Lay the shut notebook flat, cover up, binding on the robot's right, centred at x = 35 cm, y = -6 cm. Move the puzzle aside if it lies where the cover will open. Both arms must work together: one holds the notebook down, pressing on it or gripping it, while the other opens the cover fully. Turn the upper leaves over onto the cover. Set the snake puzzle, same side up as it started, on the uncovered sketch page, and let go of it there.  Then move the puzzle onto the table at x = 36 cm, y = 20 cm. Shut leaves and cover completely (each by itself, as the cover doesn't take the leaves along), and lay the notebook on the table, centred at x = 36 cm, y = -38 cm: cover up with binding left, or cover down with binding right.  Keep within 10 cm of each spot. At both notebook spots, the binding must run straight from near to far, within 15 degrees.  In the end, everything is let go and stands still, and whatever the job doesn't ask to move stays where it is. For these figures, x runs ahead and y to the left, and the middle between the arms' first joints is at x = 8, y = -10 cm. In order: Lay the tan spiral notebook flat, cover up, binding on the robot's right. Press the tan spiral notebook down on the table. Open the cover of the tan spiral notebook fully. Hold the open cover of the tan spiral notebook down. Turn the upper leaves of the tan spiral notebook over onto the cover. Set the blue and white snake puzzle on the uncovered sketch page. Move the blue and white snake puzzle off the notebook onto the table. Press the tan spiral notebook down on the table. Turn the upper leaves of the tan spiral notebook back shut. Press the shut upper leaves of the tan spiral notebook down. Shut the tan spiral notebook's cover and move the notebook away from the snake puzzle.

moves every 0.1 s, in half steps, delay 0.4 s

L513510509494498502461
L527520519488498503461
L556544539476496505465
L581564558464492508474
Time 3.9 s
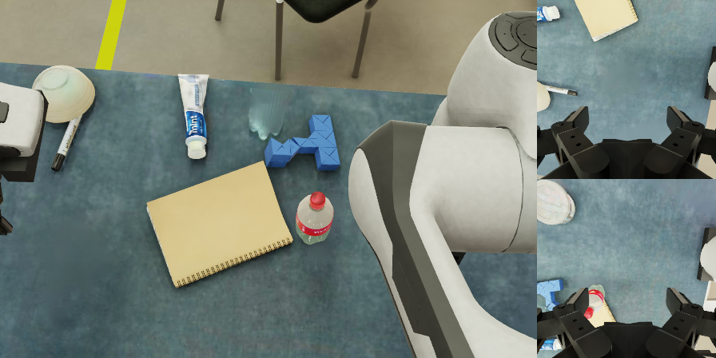C566 R546680315499600495499495400085e543591201 L421677322498600499499499400085e419591205

L602580572456490508484
L613590580448490509494
L615594586446488509500
L615594588446488509500
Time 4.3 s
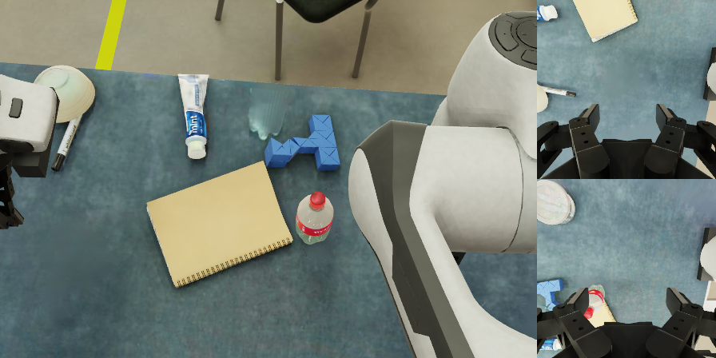C566 R546680315499600495499495400085e543591201 L425680324496600494500494400053e420588214

L613592590446486509500
L613590590446486509500
L611588590446486509500
L613588590447488511500
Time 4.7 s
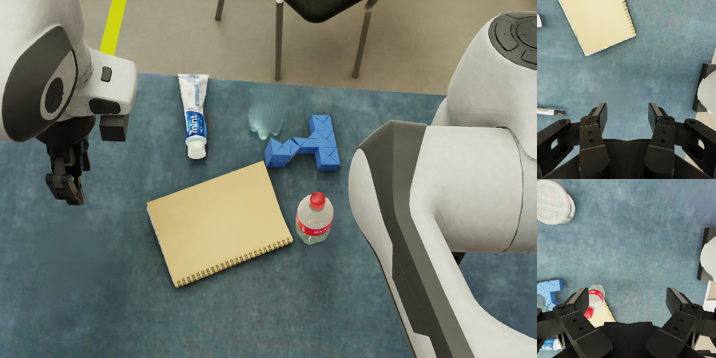C566 R546680315499600495499495400085e543591201 L440692334491596473505473404046e423585242

L613588590449488511500
L615590590449488511500
L617590590449486511500
L611586586453486511500
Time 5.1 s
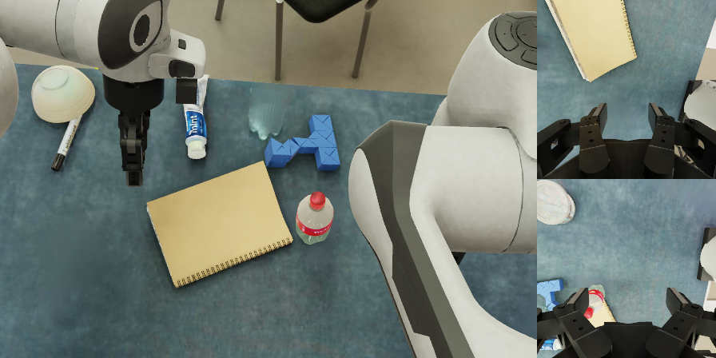C566 R546680315499600495499495400085e543591201 L455704344488586451511452413046e428594275

L586570573462490508500
L579576580472490506500
L569564582480490503500
L556558565482490503500
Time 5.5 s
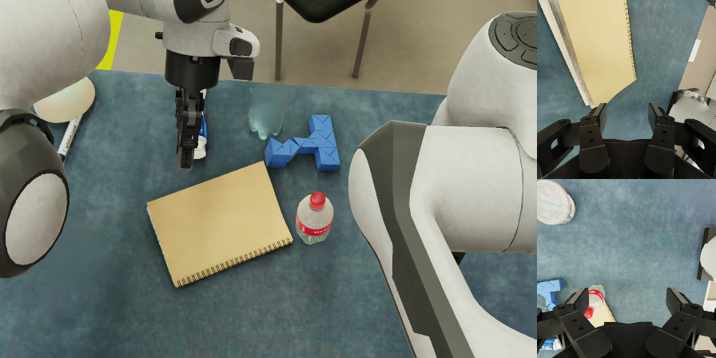C566 R546680315499600495499495400085e543591201 L469716352486571431519433428046e436615300

L543560556492492500500
L537556560504492498500
L527522559512492495500
L514502535506494498500
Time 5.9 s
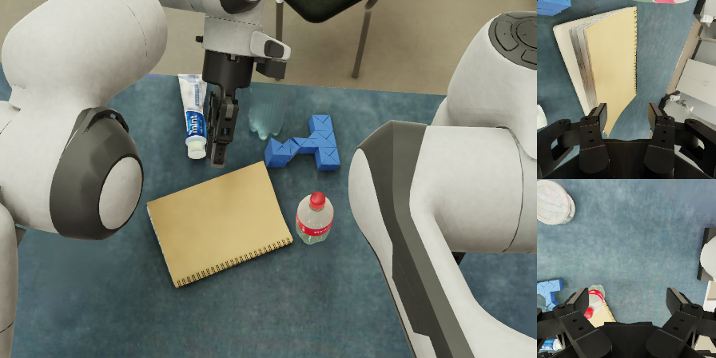C566 R546680315499600495499495400085e543591201 L477728357484557419523423441046e442641313

L509498516e508548500
L508502504
L508506498
L508508496
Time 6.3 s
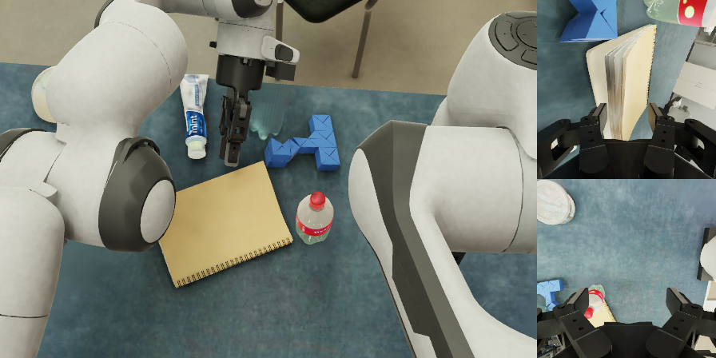C566 R546680315499600495499495400085e543591201 L481734364487558420523423440046e446659316

L508506494
L506506496
L506504494
L506504494
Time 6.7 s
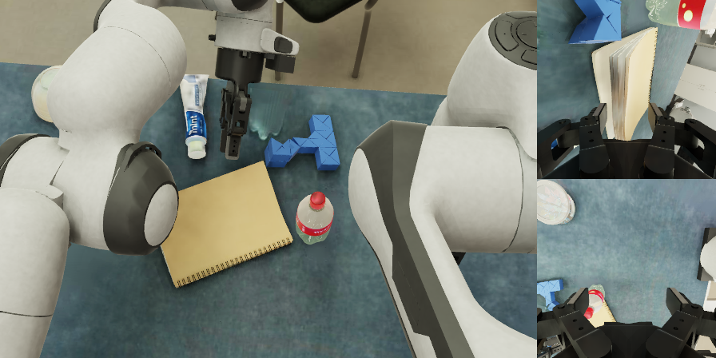C566 R546680315499600495499495400085e543591201 L481734365487559420523424440046e446662316

L506504494
L506504494
L506504494
L503512478
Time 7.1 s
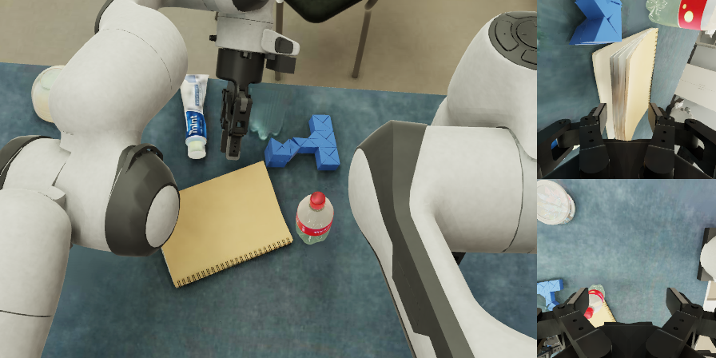C566 R546680315499600495499495400085e543591201 L481734365487559420523424440046e446662316

L502520464
L497530448
L490530436
L486508433498500502487
L484490431498500502487
L485464441498500502472
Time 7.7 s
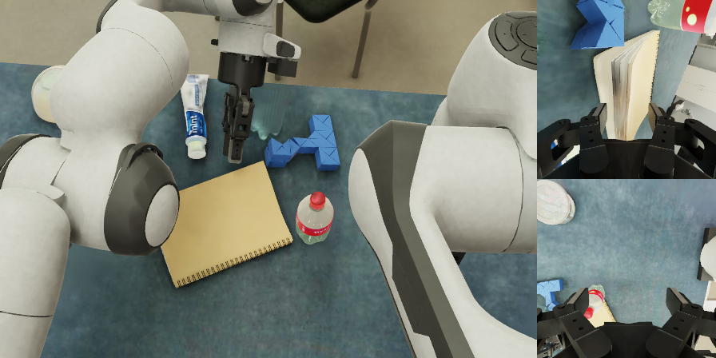C566 R546680315499600495499495400085e543591201 L483738363488559420523424440046e446659316

L489446451500498502481
L490454464500498500467
L491468474500498500476
L491484478500496500486
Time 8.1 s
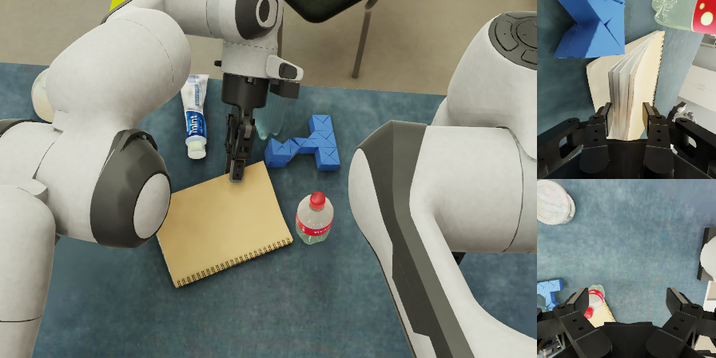C566 R546680315499600495499495400085e543591201 L483740356487558420524423440033e445650315

L493498482500496500495
L491506486
L491510490
L491510490
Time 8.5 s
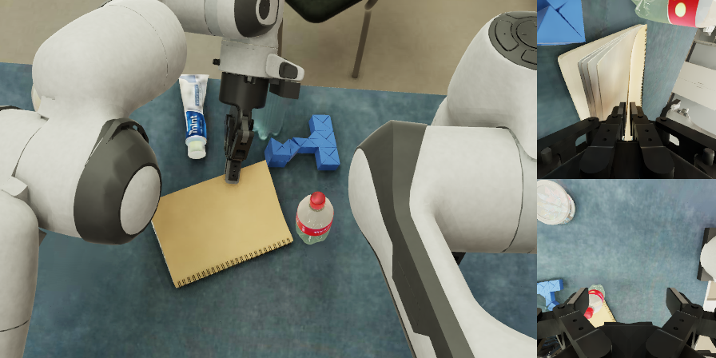C566 R546680315499600495499495400085e543591201 L482734353486558420523423441004e444643314

L491510490
L492510492
L492510492
L492510492
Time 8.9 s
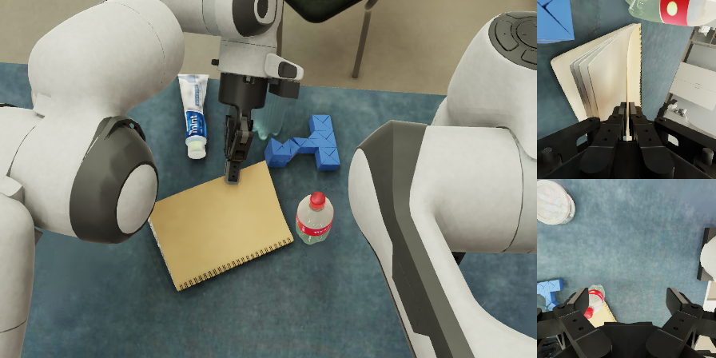C566 R546680315499600495499495400085e543591201 L482733353487557419523422442003e444641313

L492510492
L492510492
L492510492
L494510492
L494510494
L494510496
L494508496
L496508496
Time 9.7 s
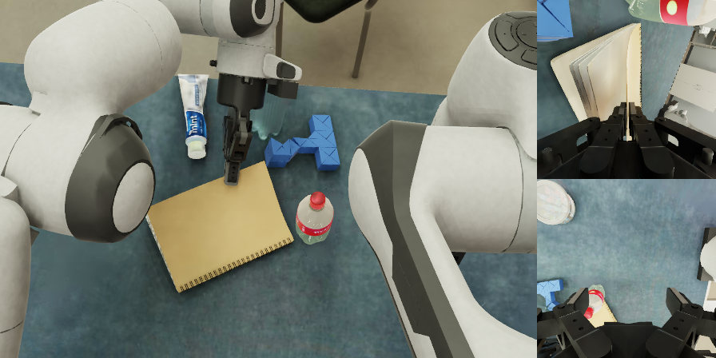C566 R546680315499600495499495400085e543591201 L482733352488558419524423441003e443640313

L496508496
L496508496
L496508496
L496508496
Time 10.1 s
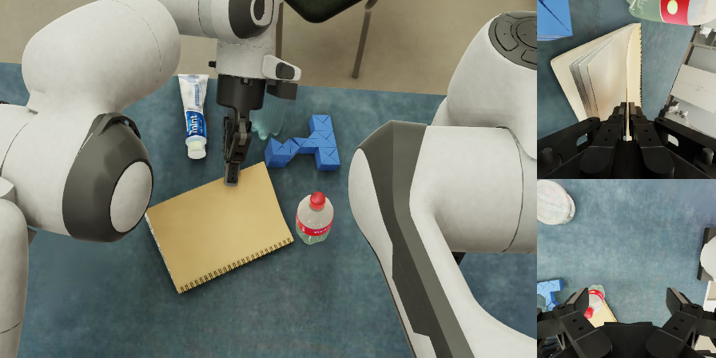C566 R546680315499600495499495400085e543591201 L482734352488558420524423441003e443639313

L496508496
L496508496
L496508498
L498506498
L498506500
L500506500
L500506500
L500506500
L500506500
L500506500
L500506500
L500506500
L500506500
L495500484504494506497
L492494468507484510497
L487486445509472514497
L484478425511462515497
L481478413511456517497
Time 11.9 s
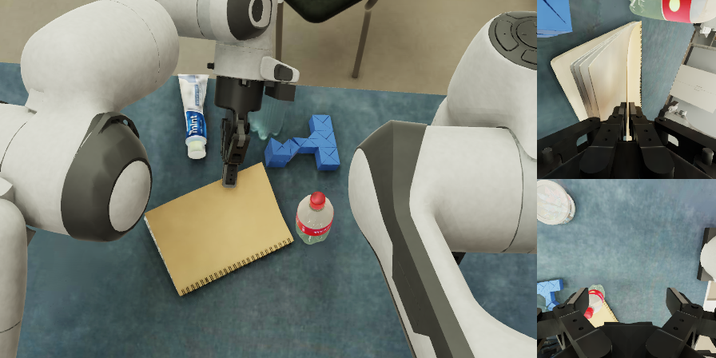C566 R546680315499600495499495400085e543591201 L481734352489558419524423441003e442637312

L479478403511454517497
L479480403511454515497
L477482405511454513497
L475486411509452510497
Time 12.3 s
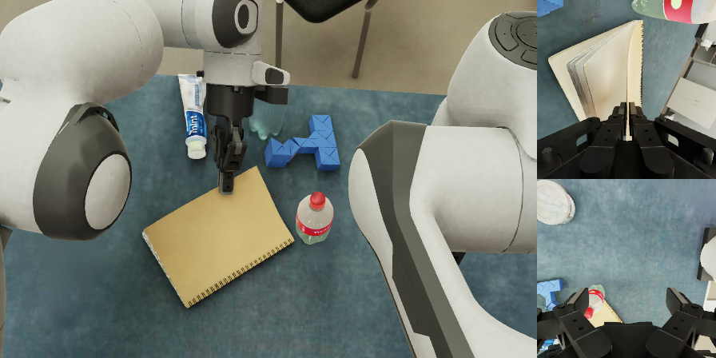C566 R546680315499600495499495400085e543591201 L480732346498562421538428442004e439626308

L473490415504452508497
L476498423500452500497
L478504431496452494497
L483510441493454488497
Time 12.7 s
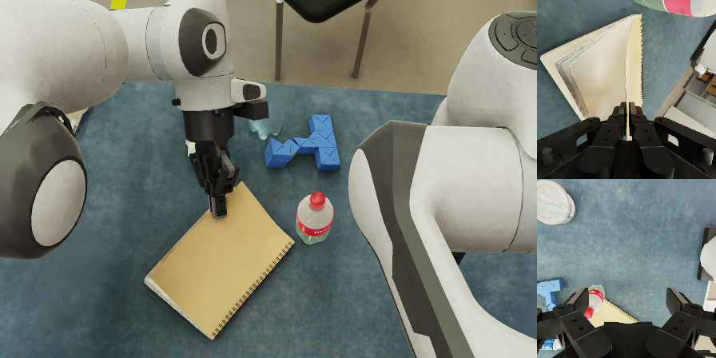C566 R546680315499600495499495400085e543591201 L477730334512566426555433450004e434611298

L485514447493456484497
L485520455495460478497
L488522459495462474497
L488526465494464470497
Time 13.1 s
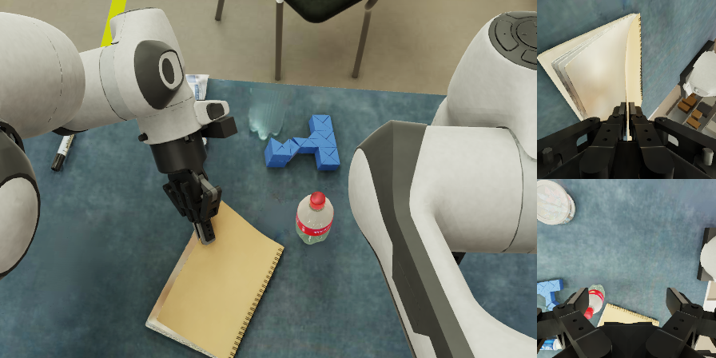C566 R546680315499600495499495400085e543591201 L473730324531564430566432467003e429602291

L492528468496466466497
L495532474498468464497
L499536478498470462497
L501536486498472462497
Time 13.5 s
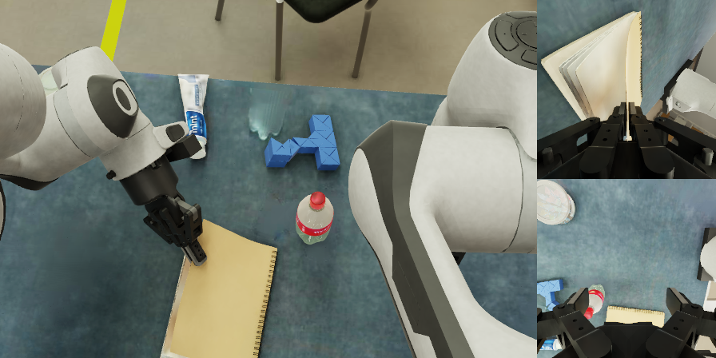C566 R546680315499600495499495400085e543591201 L470733317552557437564424485003e424600288

L506534492498474462497
L508526502500484472497
L511516511501492480497
L511508517501498488497
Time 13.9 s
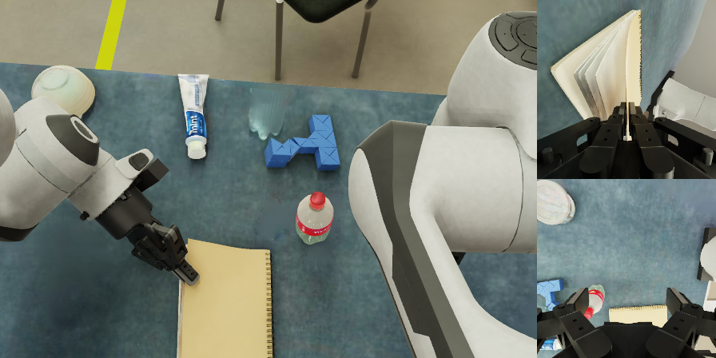C566 R546680315499600495499495400085e543591201 L468737311570546446553415496003e419601290

L513502521502500492497
L513500521502500492527
L513498521502500492527
L513498523502500492525
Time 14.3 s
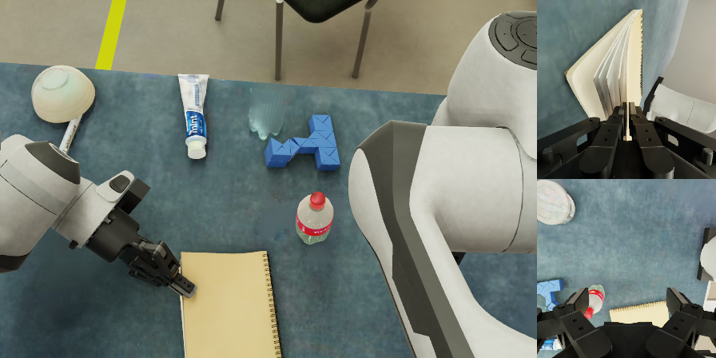C566 R546680315499600495499495400085e543591201 L467740309578540451545411500003e415604293

L516494527502500492516
L516492529504500492506
L516490531504500492500
L516490531504500492500
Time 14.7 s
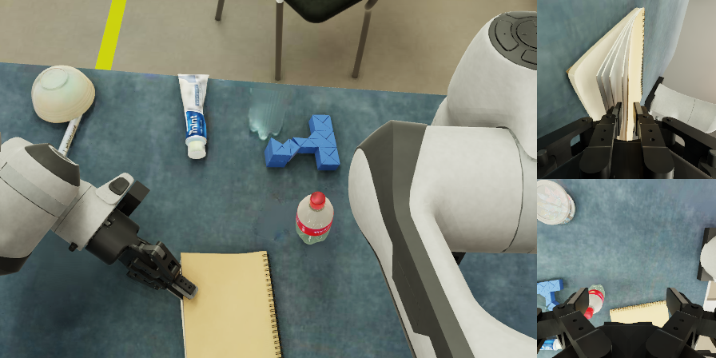C566 R546680315499600495499495400085e543591201 L467741308578539451546411501024e415605294

L516490531504500492500
L516490531504500492500
L516490531503500490500
L516490529503500490500
L515490525501502490500
L515492519502502492500
L515492515502502492500
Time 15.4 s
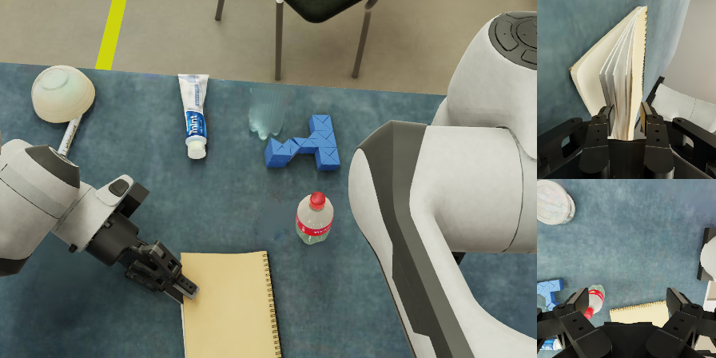C566 R546680315499600495499495400085e543591201 L467741308578540452546411501030e415605294

L515492515502502492500
L515492513502500492500
L515492513502500492500
L515492513502500492500
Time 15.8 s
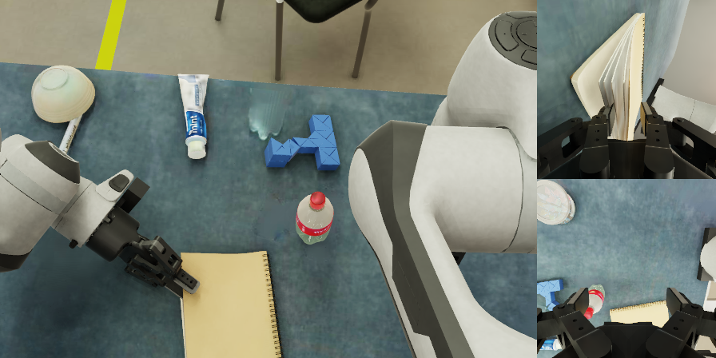C566 R546680315499600495499495400085e543591201 L467741310578540452546411500030e415605294

L515492513502500492500
L515492513502502492500
L513494513502502492500
L509496510502502494500
L506498508
L506498506
L504498506
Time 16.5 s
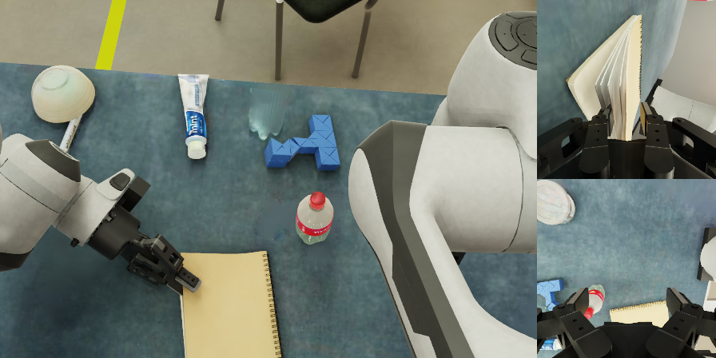C566 R546680315499600495499495400085e543591201 L468740310579539452544410500030e415605294

L504498506
L504498506
L504498506
L504498504
L504498504
L502500502
L502500502
hold
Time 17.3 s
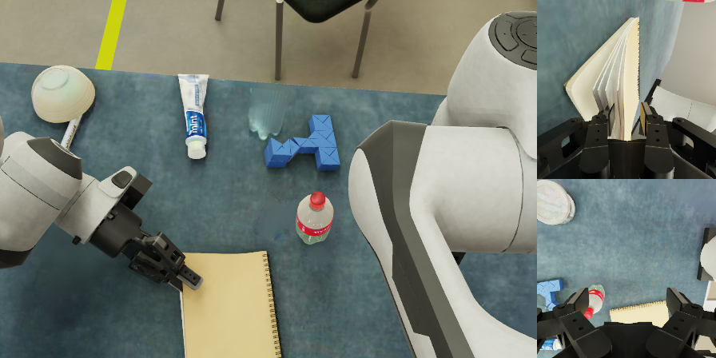C566 R546680315499600495499495400085e543591201 L469740311579538452543410500030e415605295

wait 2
L502498502500500498470
L500498500500500500470
L500500500500500500474
L500500500500500500484
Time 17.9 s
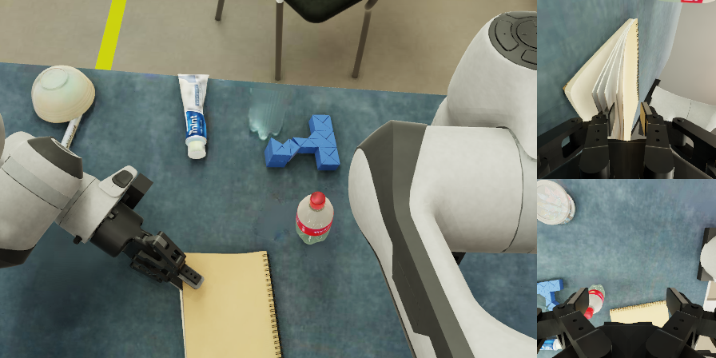C566 R546680315499600495499495400085e543591201 L469740311579537452543409499030e415606295

L500500500500500500493
hold
hold
hold
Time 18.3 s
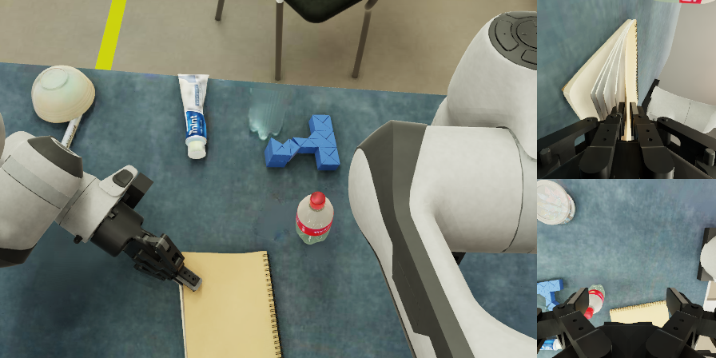C566 R546680315499600495499495400085e543591201 L469740311579537452542409499003e415606295

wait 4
L502500504500506500497
L504500508500514500497
L507502512500522500497
L507504512498528502497
L505506512498530502497
L503506512496530504497
L498506508496522504497
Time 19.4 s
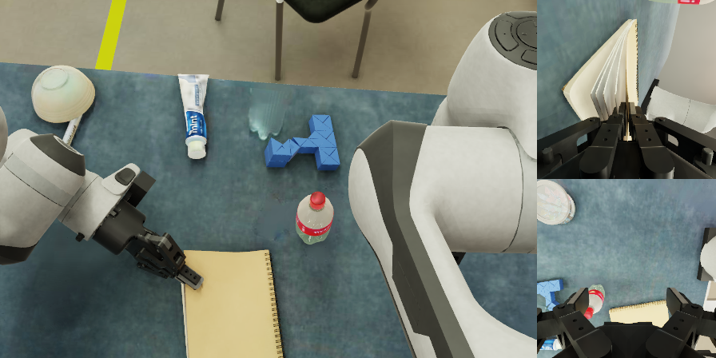C566 R546680315499600495499495400085e543591201 L470740312578537449541409497003e416607296

L494506504496514504497
L490504501496508504497
L488502497496506504497
L488500497496506504527
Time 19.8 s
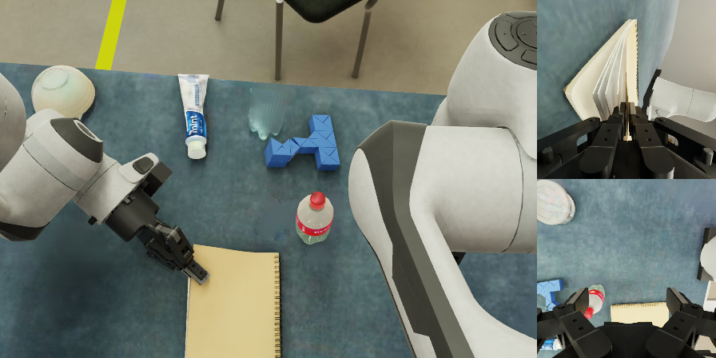C566 R546680315499600495499495400085e543591201 L472740314571537440540409491003e418609298

L488498497496506506527
L490496499496504504525
L492498498498502504516
L492498498498502504507
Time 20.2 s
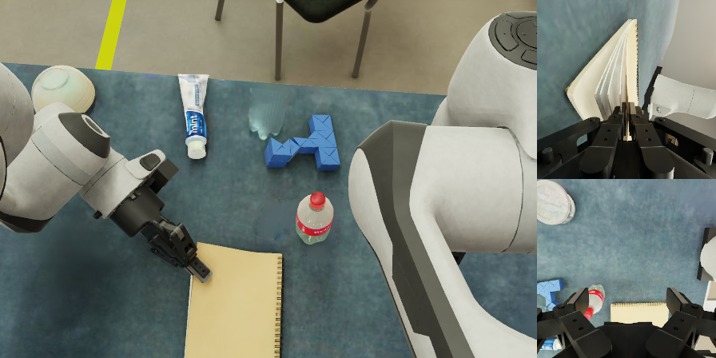C566 R546680315499600495499495400085e543591201 L472740315570537439540409491006e419610300

L492498498
L492498498
L492498498
L492498498
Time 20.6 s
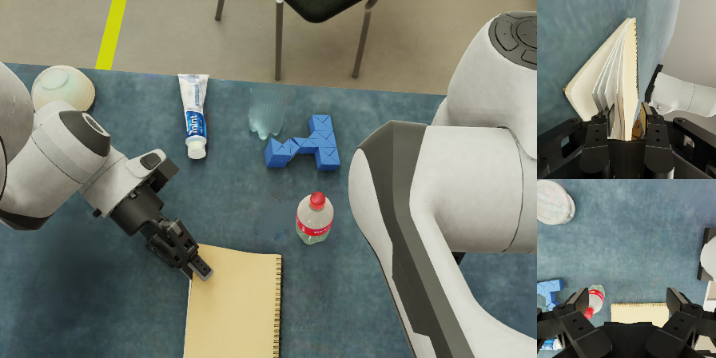C566 R546680315499600495499495400085e543591201 L472740315570537438540409491031e419610300

L494498498
L496498500
hold
hold
hold
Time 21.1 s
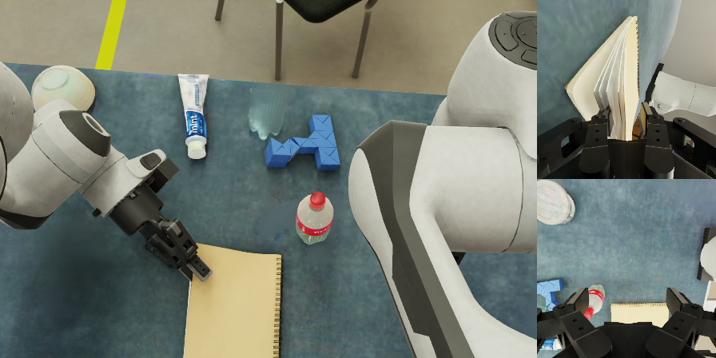C566 R546680315499600495499495400085e543591201 L471740314568537437541409491031e419610300

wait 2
R482512499498488500500 L487492511
R466524498496478502500 L473486524
R432548498494458502500 L452476543
R406568497490442505500 L435468560
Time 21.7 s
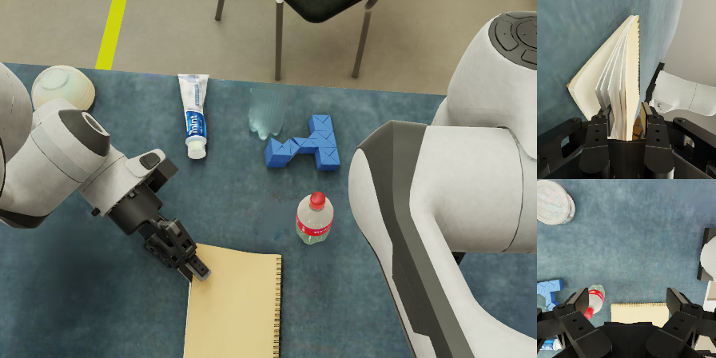C566 R546680315499600495499495400085e544591201 L471740315568537437541409491031e418610300

R386584496490432505500 L434474538502492500500
R380590497488426507500 L438484509504484502500
R382590497488424507500 L456498464506474504500
R384590498486424507500 L470506430510470503500
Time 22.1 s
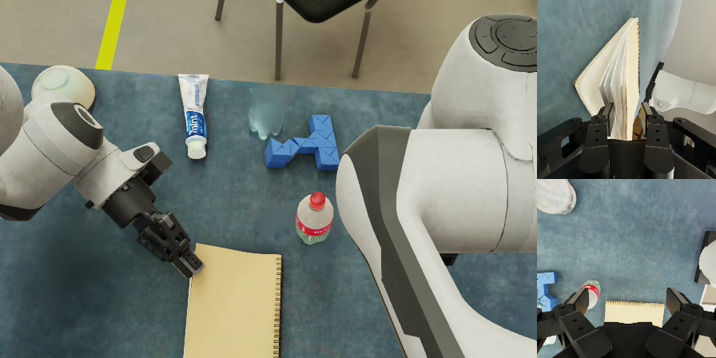C566 R540684315500600493514493401085e545590204 L466738319568537437541409491031e416610299

R384588498486426507500 L483510409514464503500
R384588500486426507500 L488510400518462503500
R382586503486426507500 L488510398518460505500
R380586505486424507500 L484508401520460507500
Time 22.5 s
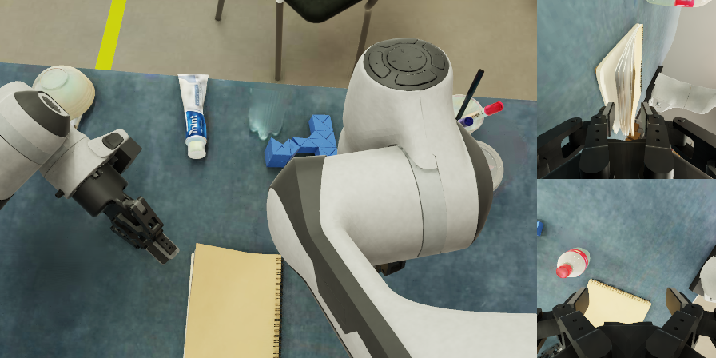C566 R523696314502599488549489414085e547586214 L458737320573539443543410495031e412608297

R378586507484424507500 L489510406521460509470
R376586507484426507500 L491510410521460509470
R376588507484426507500 L514514431516472507473
R376590509484426507500 L535516452512482505483
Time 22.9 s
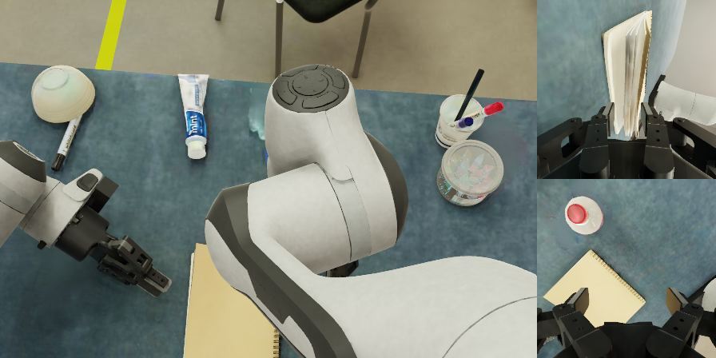C566 R507708312505599484577486438085e544584228 L456740306581541458545411498031e411602290

R386592508486434505500 L551518473510490505493
R398594512488442503500 L557522485508496506500
R423588512492462502500 L553522489508498506500
R441582513494476500500 L545524489506500506500
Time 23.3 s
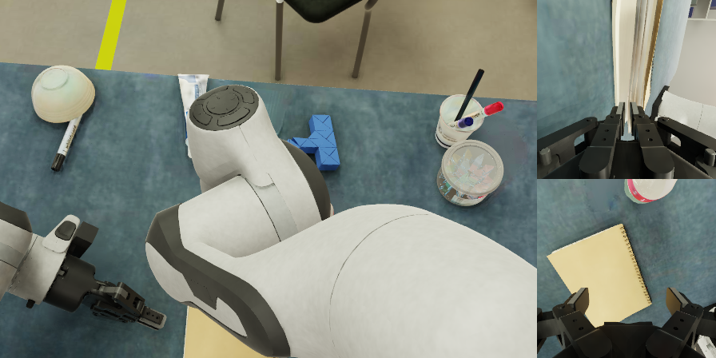C566 R490719311509598481595485472085e536585244 L457742295586544473546411501001e411598285

R463556514496488500500 L526522491506498506499
R479534513498492500500 L512520491504498506499
R487516511 L502518494504498504499
R490506509 L498518494504496504499
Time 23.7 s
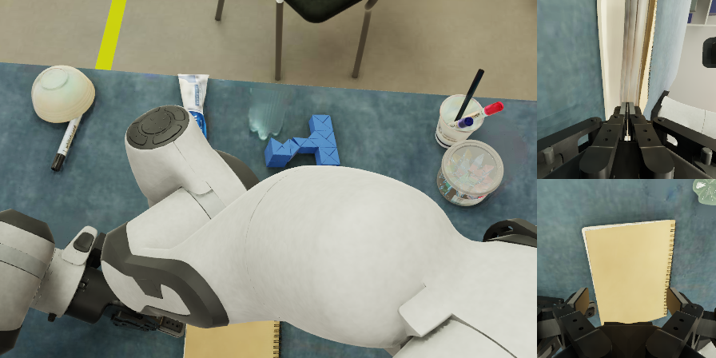C566 R477731311513597479599486493085e528588258 L466743295586545475547412500001e414598285

R492504506 L498516494504496504499
R494504506 L498516494504496504499
R496504504 L498516494506498504499
R496506502 L498516494506498504499
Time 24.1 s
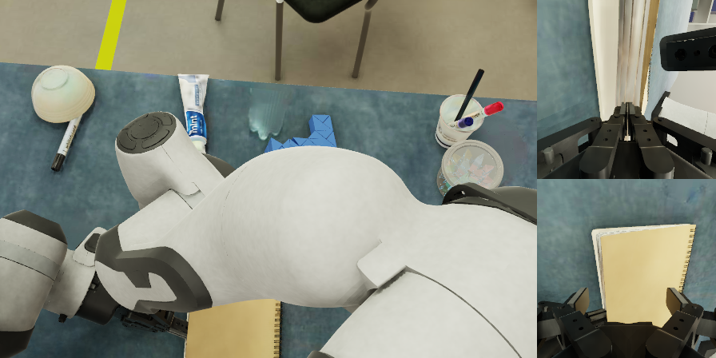C566 R475734312513597478599486495085e525591263 L467744294585546474547412500001e415598286

R496506502 L498516494504498504499
R496506502 L500516494504496504499
R496506502 L500516494504496504499
R496506502 L500516494504496504499
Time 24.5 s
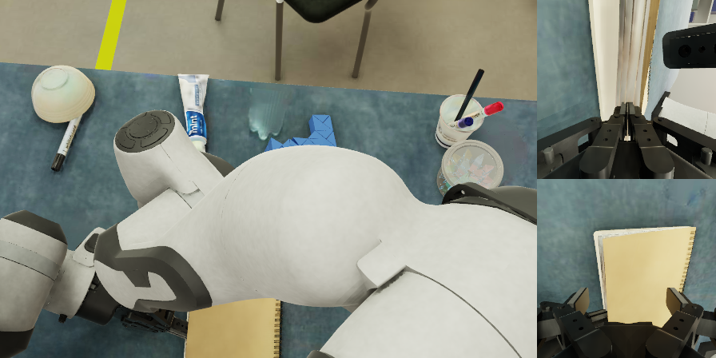C566 R475734312513597478599486496085e525591263 L467744294585546475547412500001e415598286

R496506502 L498516494504498504499
R496504500 L498516494504498504499
L500514494
L500512494
L500510494
L500510496
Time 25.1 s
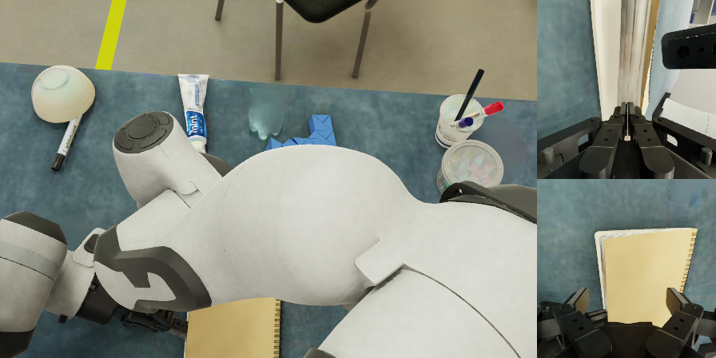C566 R475735313513597479599486497085e524591263 L467744294585546475547412500001e415598286

L500510496
L500510496
L500510496
L500510496
L500508494
L500506494
L498502496
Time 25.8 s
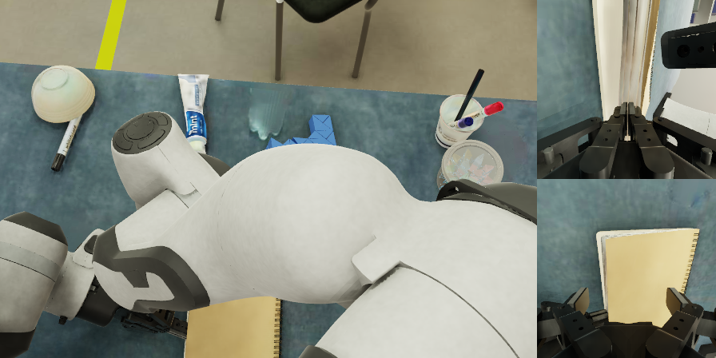C566 R475735313513597478599486497085e524591264 L467745294585546476548412499001e415599287

hold
L496500500
L496500502
L496500502
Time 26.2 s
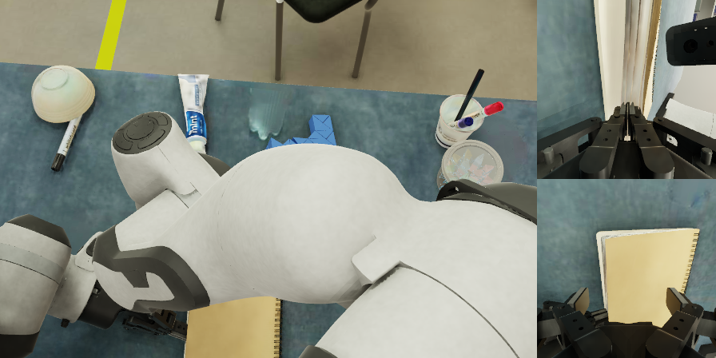C566 R475735313513597478599486497085e524591264 L468746293585547476548413499001e416599287

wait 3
R504518500 L498506500
R508538500500500496500 L498514500
R516558495499500490500 L500520500
R522572491499500482500 L500524500
R527550486499504476490 L502526502
R527524486501504474490 L502526506
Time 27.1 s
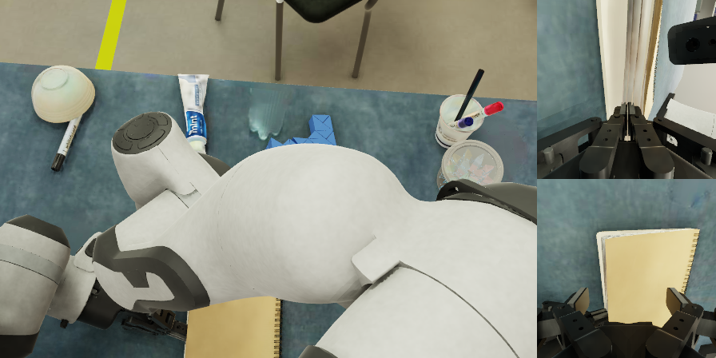C566 R475736313513597479599486498085e523592265 L467746294585548476549413499001e416599287

R524480493501506488478 L502526506
R524446499500506500485 L502526508
R536420498501506512472 L500526508
R554404491499504518482 L500526506
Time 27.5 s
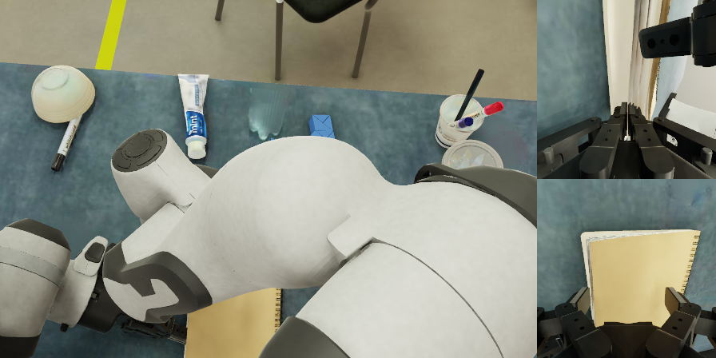C566 R479743311522595479597477500075e521594268 L467747293585548477548413498001e416600288

R559412485499504520485 L500524506
R575418478499504522476 L500524506
R585424471497502526485 L500524506
R581436471497502526485 L500524506
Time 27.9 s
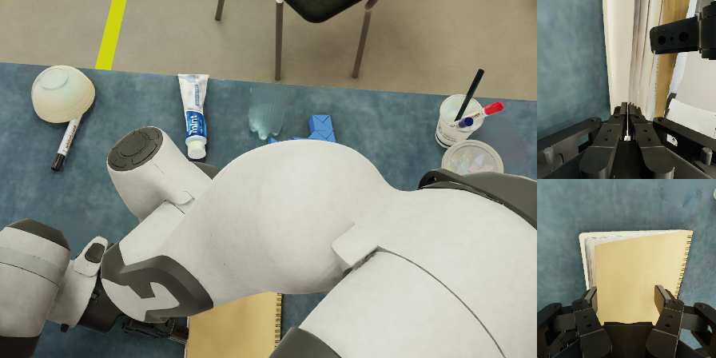C566 R480737312519596480598480499054e524592264 L467747293585547477548412498001e416600289

R591448475499502526494 L500524506
R599458478499502524500 L500524506
R591470479501502522500 L500524506
R595482481501502522500 L500524506
